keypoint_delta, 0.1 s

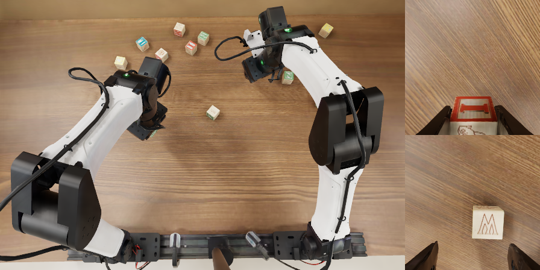R 154 720 438, -14 95 27, 89 1 45, 55. L -159 692 247, -14 99 6, 57 4 82, 30. Camera 786, -1 95 31, 100 1 0

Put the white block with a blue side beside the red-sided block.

R505491505495499504505499505 L564497529487497490520501538
